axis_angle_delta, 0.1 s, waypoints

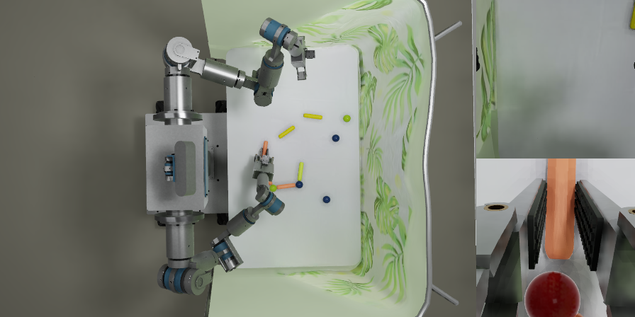R 329 55 23, 11 47 -87, 98 -20 1, 18. L 458 385 333, 28 2 -96, 2 -100 -2, 92. Camera 163 26 1991, 2 0 -100, 100 -2 2

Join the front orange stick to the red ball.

right position: -0.1 -0.3 0.0; rotation: 0.52 0.44 -0.73 0.4; gripper: 1.1
left position: 0.0 0.0 0.0; rotation: 0.94 -0.15 -0.31 0.1
